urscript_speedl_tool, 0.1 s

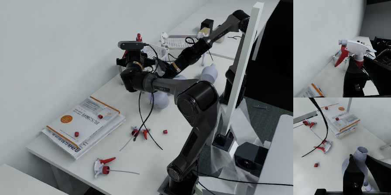R 28 688 954, -72 69 -9, -26 -14 96, 33. L -35 483 891, 4 10 99, 100 0 -4, 30. Camera 834, 0 62 79, 100 0 0

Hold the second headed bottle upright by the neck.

speedl(in_tool([0.062, 0.031, 0.074, 0.45, 0.63, -0.53]), a=5) # right
rq_move(255) # right
speedl(in_tool([0.000, 0.000, 0.000, 0.00, 0.00, 0.00]), a=5) # left
rq_move(194) # left
